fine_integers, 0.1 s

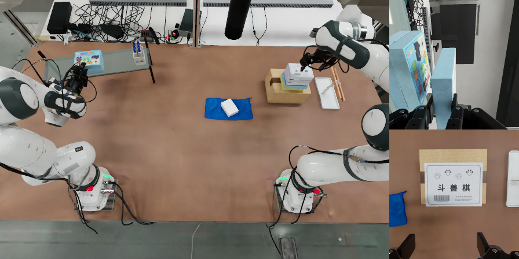R 496 -567 334, 0 0 -100, 0 -100 0, 88. L 546 595 267, 98 -18 -1, 1 1 100, 26. Camera -204 25 1159, 40 -2 -91, 1 -100 2
49575,-56655,33353,31413,-37,-55,8824,54579,59486,26744,12901,10842,10680,2642

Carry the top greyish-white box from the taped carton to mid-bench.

49869,-57556,33449,31411,-163,-68,8867,55667,60913,24904,12790,10957,10865,10
